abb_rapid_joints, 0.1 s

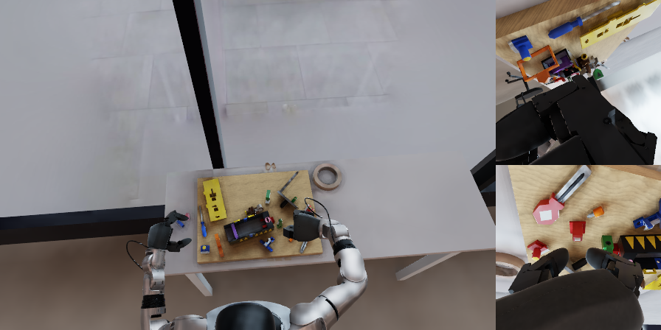R joints -49 -59 62 33 -88 -30 -66, 331 -172 85, 49 14 -86, -26 97 0, 22, tips -11 62 126, -11 91 124, -47 34 57. L joints -1 39 9 -7 5 2 -12, 309 188 155, 27 -88 -38, 90 9 42, 55, tips 30 45 121, 32 109 127, 51 33 44. Camera -41 -21 1173, 49 0 -87, -3 -100 -2
T_ROB_R: MoveAbsJ [-49.4,-58.7,62.4,32.9,-87.7,-30.2,-66.3], vmax, fine, tool0;
T_ROB_R: g_MoveTo 21.9;
T_ROB_R: Set_thumb [-11.2,61.9,125.9];
T_ROB_R: Set_index [-11.3,91.4,123.5];
T_ROB_R: Set_middle [-47.3,34.5,56.9];
T_ROB_L: MoveAbsJ [-1.2,38.8,8.5,-7.2,5.1,1.9,-11.7], vmax, fine, tool0;
T_ROB_L: g_MoveTo 54.9;
T_ROB_L: Set_thumb [29.6,44.9,121.4];
T_ROB_L: Set_index [32.1,108.7,127.3];
T_ROB_L: Set_middle [51.0,33.2,44.4];

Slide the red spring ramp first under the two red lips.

T_ROB_R: MoveAbsJ [-48.7,-59.0,62.6,32.9,-87.8,-29.8,-66.4], vmax, fine, tool0;
T_ROB_R: g_MoveTo 27.9;
T_ROB_R: Set_thumb [-11.1,62.5,125.7];
T_ROB_R: Set_index [-11.3,91.1,123.4];
T_ROB_L: g_MoveTo 60.3;
T_ROB_L: Set_thumb [29.5,45.3,121.4];
T_ROB_L: Set_index [31.9,108.2,127.3];
